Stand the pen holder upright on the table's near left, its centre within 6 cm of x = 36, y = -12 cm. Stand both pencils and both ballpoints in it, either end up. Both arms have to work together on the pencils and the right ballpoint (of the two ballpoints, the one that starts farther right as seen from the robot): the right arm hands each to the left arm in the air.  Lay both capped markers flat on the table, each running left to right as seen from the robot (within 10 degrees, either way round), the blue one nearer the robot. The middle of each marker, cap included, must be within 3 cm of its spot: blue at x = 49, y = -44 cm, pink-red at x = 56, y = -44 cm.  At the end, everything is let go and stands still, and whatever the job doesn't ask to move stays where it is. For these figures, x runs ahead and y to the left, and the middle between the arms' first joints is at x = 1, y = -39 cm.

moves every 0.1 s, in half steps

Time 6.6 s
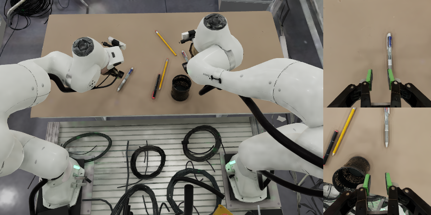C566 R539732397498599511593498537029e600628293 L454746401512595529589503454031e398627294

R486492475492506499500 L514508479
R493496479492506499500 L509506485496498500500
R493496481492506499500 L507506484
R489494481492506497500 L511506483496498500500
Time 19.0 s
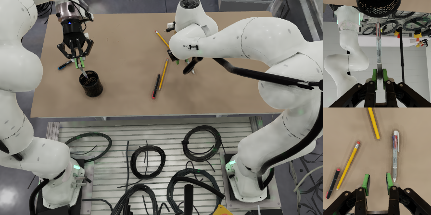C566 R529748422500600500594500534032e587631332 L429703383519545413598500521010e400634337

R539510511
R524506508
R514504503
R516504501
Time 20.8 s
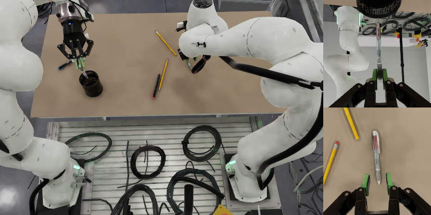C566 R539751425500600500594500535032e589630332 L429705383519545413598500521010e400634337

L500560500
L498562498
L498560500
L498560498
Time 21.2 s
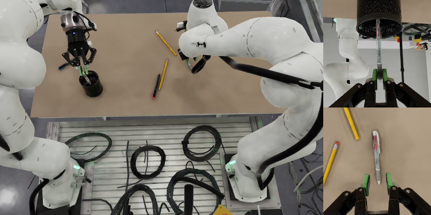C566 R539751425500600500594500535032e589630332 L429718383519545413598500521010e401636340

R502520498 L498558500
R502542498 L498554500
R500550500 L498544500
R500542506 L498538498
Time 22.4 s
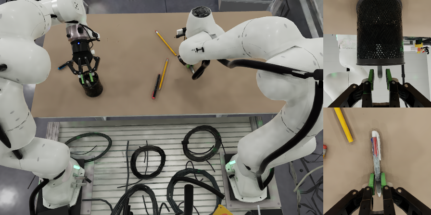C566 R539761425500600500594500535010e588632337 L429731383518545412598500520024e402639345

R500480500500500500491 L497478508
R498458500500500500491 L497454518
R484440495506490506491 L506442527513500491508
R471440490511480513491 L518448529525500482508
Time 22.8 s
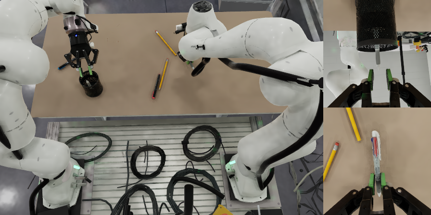C566 R537753425497600503592502540010e589630332 L429723387520549415598494519029e401637343

R459454485515476517491 L534460528532498478506
R455462485517474519491 L540470531530500478500
R449466484517474519491 L548482533528500478500
R449470482517476519491 L550486534528500478500
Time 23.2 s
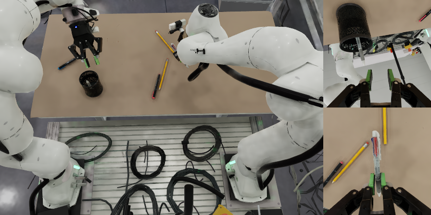C566 R527745423483598513582507557010e590628323 L438717395529563428595474516032e400633335

R447472482517476519491 L552486532530500476500
R445474482517474519491 L552488530530500476500
R445476484517474519491 L554494530530498478500
R443476484517476519491 L556494532530500478500
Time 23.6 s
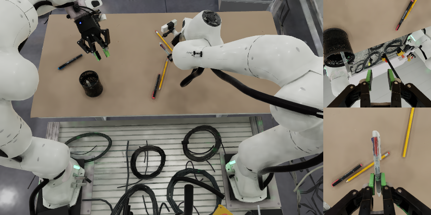C566 R516740420469593519570509571010e591627318 L447714401539570440590458509032e400631330

R445476484519476519491 L556494530530500478500
R445476482519474519491 L556494530530500478500
R445474482517474519491 L554494530530498476500
R445474484515476519491 L554494530530500476500
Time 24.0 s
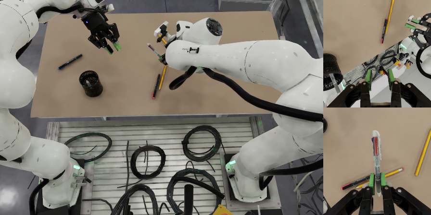C566 R503734416451584523552507585010e590627316 L460712409552574458581441495032e400630325

R466484494509486511491 L531496516517500487500
R472488494509488511491 L527498514515498489500
R470488494511484511491 L529496518517500487500
R463482491511484513491 L533496518517498485500
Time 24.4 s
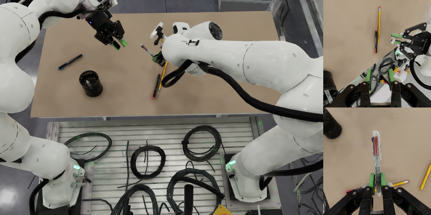C566 R496731414442578523542504591010e590627317 L466711413559574468575435487032e400629322

R478490496506492506491 L522498508511500493500
R484494499506494506491 L515498509509500493500
R484492497506492506491 L516496507511500493500
R482492497506492506491 L518498507509498493500
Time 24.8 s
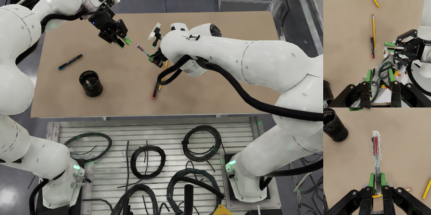C566 R493730413438575523537502593010e590628317 L470710415563573472571432483032e400629321

R486494499506492504491 L516500505509498493500
R484494497506492506491 L514498507509500493500
R486492497504494506491 L514500507508500495500
R486492497504494506491 L514498505506500494500
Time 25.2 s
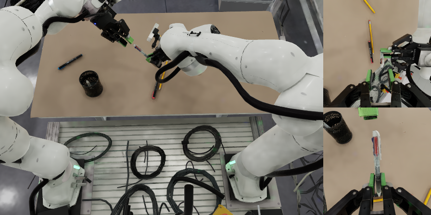C566 R491729412434572522533501594010e589628318 L472710417566572476568430479032e401629321

R490494499504496504491 L510498503504498496500
R496498500
hold
hold
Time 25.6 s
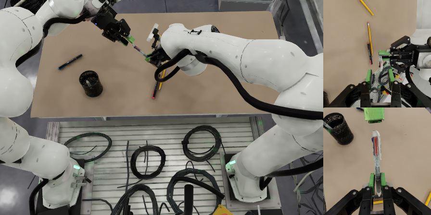C566 R490728412433571522531500595010e589628318 L473710417567571478567430478032e401629320

hold
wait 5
L512512497
L521520493
L525524494
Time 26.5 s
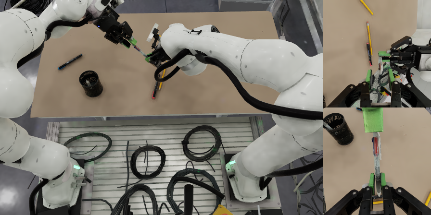C566 R489728412433570522531500595010e589628318 L475712416567571478568430478032e401629320

L514514499
L508510501
L510510499
L512514497
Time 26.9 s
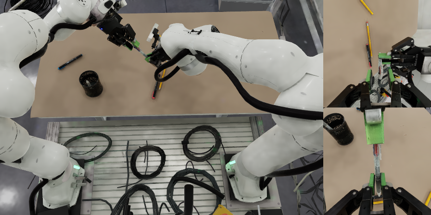C566 R489728412433570522531500595010e589628318 L478714415567571478568430478032e402629321

L512512499
L508512499
L510512499
L508508499500502500468
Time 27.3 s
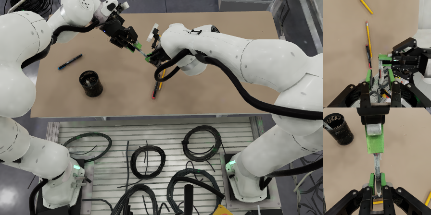C566 R489728412433570522531500595010e589628318 L480717415567571478568430478031e402629321

L504504500500502500468
L500500502500500498471
L500500502500500500480
L498502502500500500489
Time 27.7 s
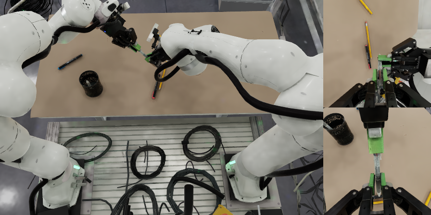C566 R489728412433570522531500595010e589628318 L481717415567571478567429478009e402629321

L498502502500500500491
L498502502500500500491
R500500500500500500522 L498502502500500500491
R500500500500500500522
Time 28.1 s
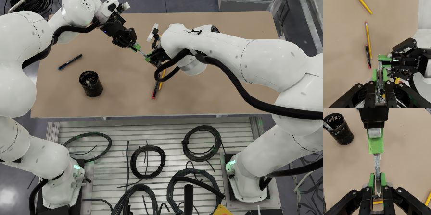C566 R489728412433570522531500595014e590628317 L480717415567571478567429478009e402629321

R518484499498500498521 L483484507
R534470498498500498513 L471464510
R547482519491510489505 L451452507501502510491
R543508541485518481500 L444458500503502518491
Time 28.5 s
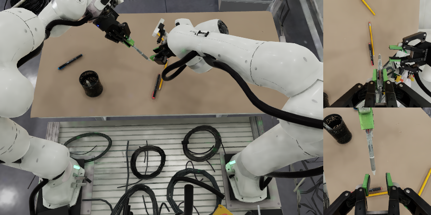C566 R497725414437574523536502593031e592627314 L473711417564574478570433477009e401628319

R530534558482520475500 L444466492502502522491
R522534562484522477500 L439472486500502522491
R520532562484522477500 L433480481500502524491
R518534559484520477500 L435482477502502524491
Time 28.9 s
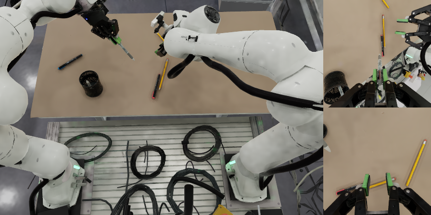C566 R502731425451585522549505587031e589628322 L461706415552583479579444475009e399627315

R516534559484520477500 L438490472502502524491
R518536561484522477500 L436494469502502522491
R518534561484522477500 L436496467502502522491
R518534561484522477500 L436496467504500522491
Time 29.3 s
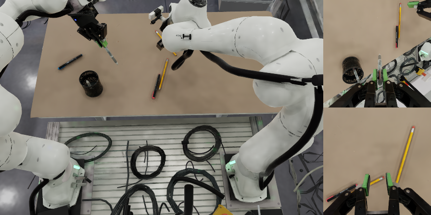C566 R506739438471594516564507576031e584633336 L446705409535592480588461472009e397627306

R518534563484522477500 L436498467504500524491
R516534559484520477500 L438498468502502524491
R507520537491512487500 L465498479501502514491
R510516533491512489500 L471498484501500510491
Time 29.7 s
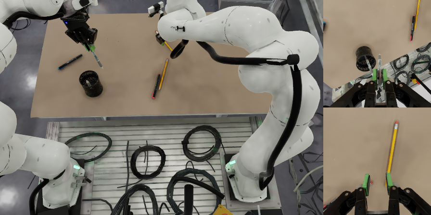C566 R509745448484598510574505567031e579639348 L436704404522596482592473471009e396627299

R512516529491514487500 L467502482501500512491
R511520539491512485500 L462500477501500514491
R502516530495508492500 L479496484501500508491
R505510518495506492500 L483500489501500508491
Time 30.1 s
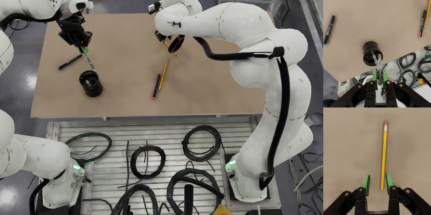C566 R510748453492600505579503562031e576644353 L429704401514597482594481470009e396627296

R507506517495508492500 L483500489501500508491
R507510521495508492500 L485498487501500508491
R505512518496506494500 L487498489
R505508516496506494500 L487500491500500506491
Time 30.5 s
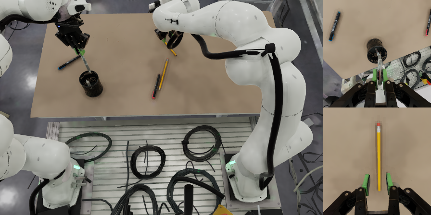C566 R511750456496600502581502558031e574647357 L427704400510598483594485470009e395627294

R505506514496506494500 L487500491502500506491
R505508516496506494500 L489498491502500506491
R505508512496504494500 L491498491
R502504506 L494500496
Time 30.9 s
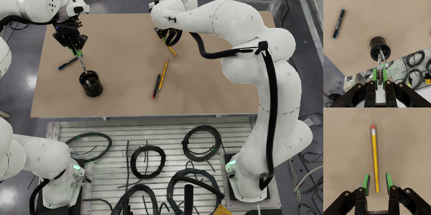C566 R512751458500600499583501555031e572650359 L424704399507598484595489470009e395627292

hold
hold
R504502502
R504502502
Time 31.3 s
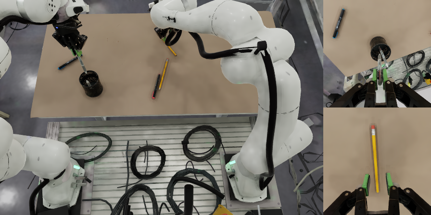C566 R512751458500600499583500555031e572650360 L424704399507598484595489470009e395627292

hold
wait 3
L504520498
L508542499
L508560501
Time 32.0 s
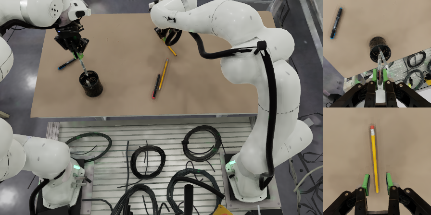C566 R512751458500600499583500555031e572651360 L424708398507598483595489470009e395627292

L504560504
L500558504
L500560502
R492518503 L502558502
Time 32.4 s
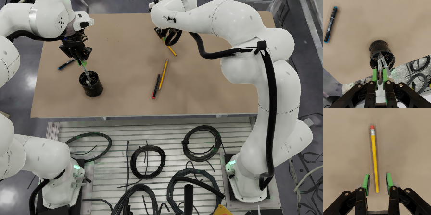C566 R512752458500600499583500555031e571651360 L424722398506598483595489470009e396627294

R484536505 L502552504
R486546505 L502542504
R494540504 L502536502
R502524500 L502526502
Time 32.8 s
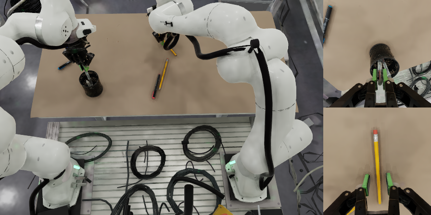C566 R510760459501600499583500555031e570654363 L425730398507598484595489470009e396627297

R502518500 L502520502
R500510500502500500469 L500510504500500500515
R500504502502500500469 L500506502500500500515
R502502500502500500471 L502502502500500500515
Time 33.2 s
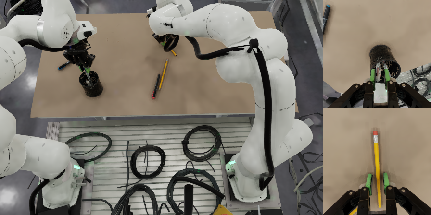C566 R510761459500600500583500555016e569655363 L425732398506598483595489470020e396627298

R502502498500500500480 L502500502500500500507
R502504498500500500489
R502504498500500500494
R502478498500500500494 L500478504
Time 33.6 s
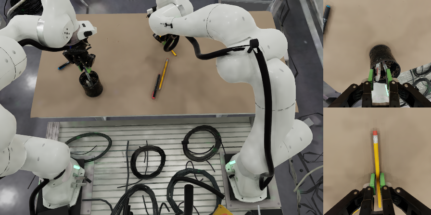C566 R510761459500600500583500555007e570654362 L425732398506598484595489470024e396627298

R502454496500500500494 L500454504
R490430477507492511494 L515434509499500492508
R479428458513482519494 L531432512497500482508
R478448442516478523494 L549452520496500476506
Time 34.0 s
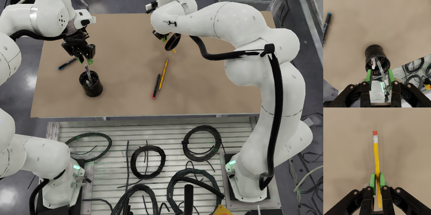C566 R507749454492600506578503562007e574646355 L429720401515597483594481470032e396627297

R480460444516478523494 L553468522496498478500
R476466444516478523494 L561480522496498478500
R474468440516478523494 L561482522496500476500
R474468438516478523494 L559484522496500476500
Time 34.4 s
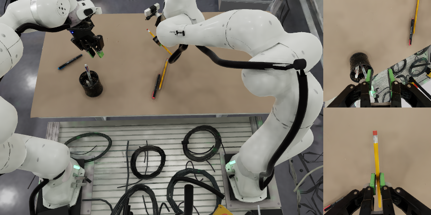C566 R502742442475596515567506574007e581636342 L442715405531593481589464472032e396627303

R474470440516478523494 L560488524496498476500
R474472440516478523494 L563488522498498478500
R472470440516480523494 L562490524498498478500
R472470440516480523494 L560490524498500476500
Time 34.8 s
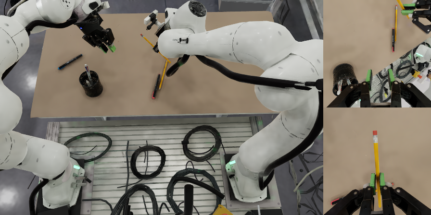C566 R497736430458588521553506584007e585631331 L455713410547586479582449474032e397627309

R474470440516478523494 L560492524498500476500
R484482465509486515494 L535494517499498486500
R486482471509490513494 L531494512499498488500
R482482471509488513494 L533490512499500488500
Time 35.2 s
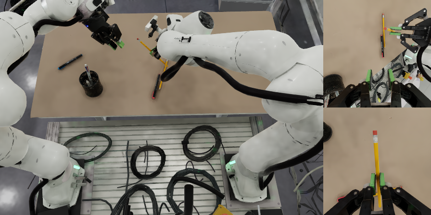C566 R494733422446582522544504590007e586629324 L463712413556580479576440476032e399627314

R479478460511486517494 L537494515497500486500
R488484473507490511494 L525498510499500492500
R491488485505494508494 L516496507499500492500
R489490485506492506494 L516494505501500492500
